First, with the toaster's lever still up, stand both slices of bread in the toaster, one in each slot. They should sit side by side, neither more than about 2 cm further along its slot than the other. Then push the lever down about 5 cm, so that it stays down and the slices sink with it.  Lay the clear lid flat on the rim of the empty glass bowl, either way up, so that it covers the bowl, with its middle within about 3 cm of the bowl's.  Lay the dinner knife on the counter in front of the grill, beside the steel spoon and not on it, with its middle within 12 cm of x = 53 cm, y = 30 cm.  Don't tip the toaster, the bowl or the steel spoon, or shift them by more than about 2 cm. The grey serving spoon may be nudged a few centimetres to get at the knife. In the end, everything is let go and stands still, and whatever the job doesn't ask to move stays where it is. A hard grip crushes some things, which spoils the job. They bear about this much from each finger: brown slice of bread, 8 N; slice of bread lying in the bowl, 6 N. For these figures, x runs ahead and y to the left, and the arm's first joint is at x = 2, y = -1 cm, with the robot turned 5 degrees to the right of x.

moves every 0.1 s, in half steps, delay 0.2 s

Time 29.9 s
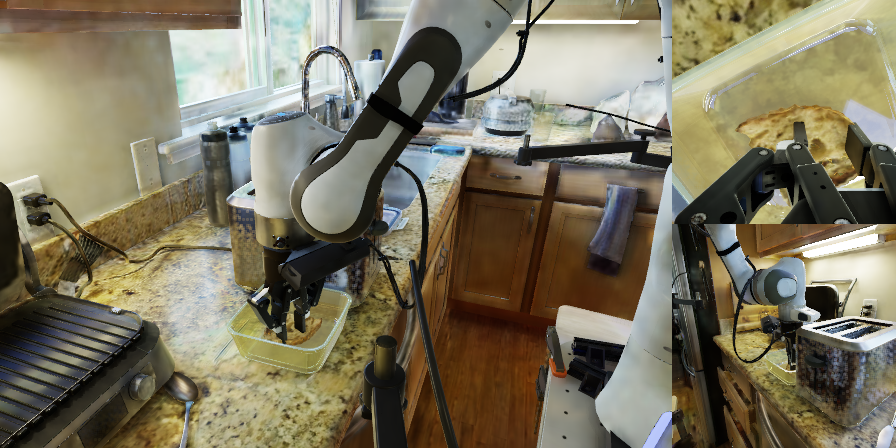C524 R481618399500600500426500433034e570478381

R518474495501490498540
R518478497501474498540
R521482501499458497538
R524486503499446497529
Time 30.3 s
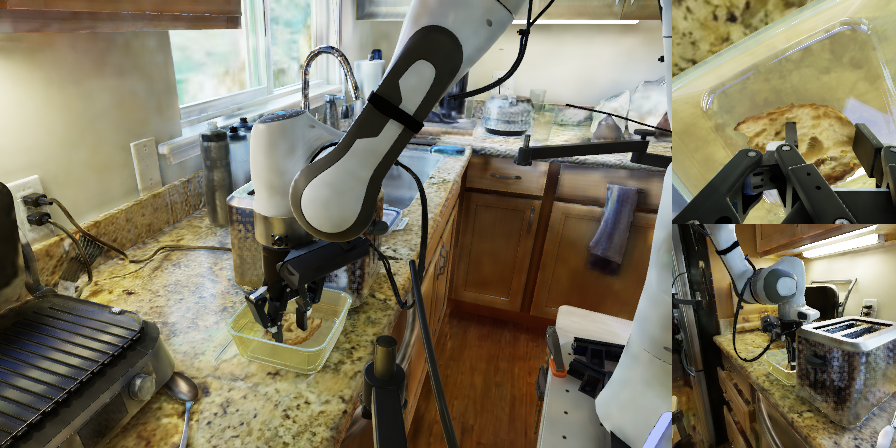C524 R481617399500600500426500432051e570478381

R525488506499442497520
R525488506499456497510
R522488502499472497500
R523488498499484497500
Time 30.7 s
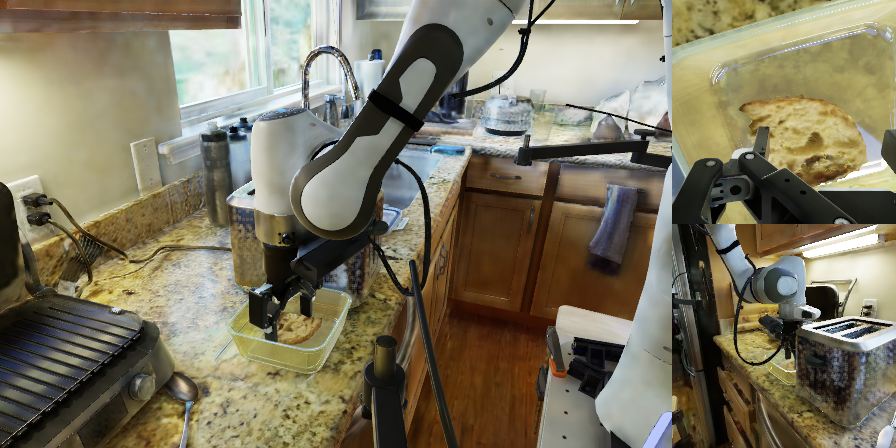C524 R481616400499600500443500418084e570477381

R522488495499488497500
R522488495499490497500
R521488497499492497500
R522488500499494497500
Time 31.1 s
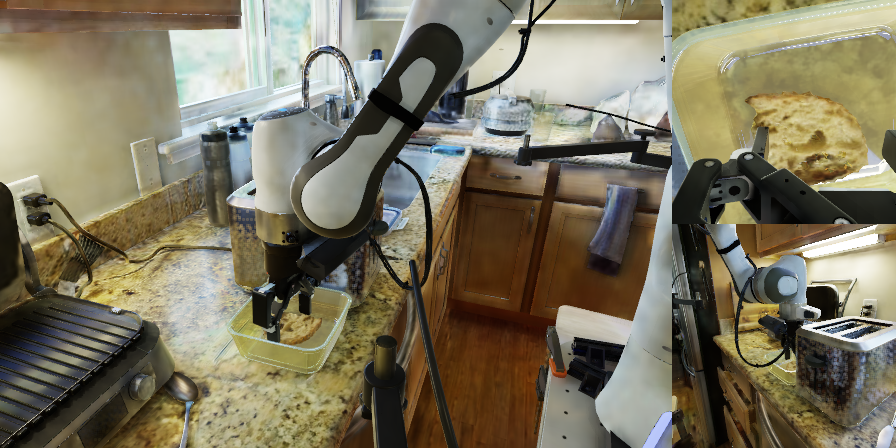C524 R481616400499600500449500414084e571477381

R517490499
R512492500
R506496499
hold
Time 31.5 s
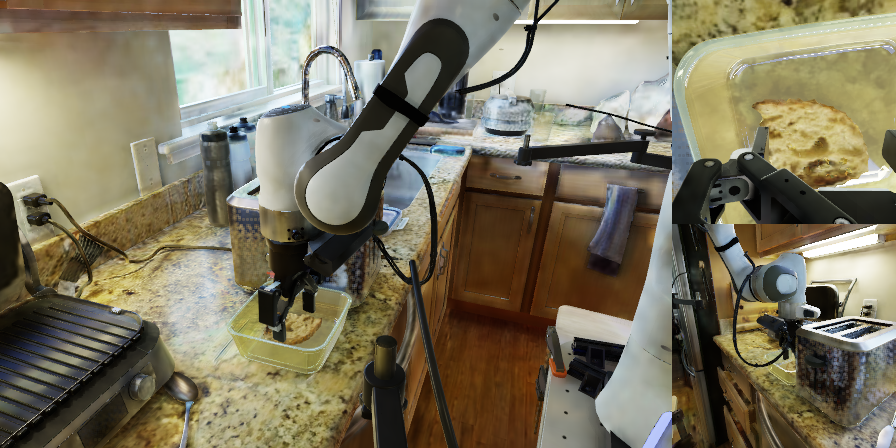C524 R483615400500600500452500412084e572476381

hold
R497504498
R496502500
R496502500
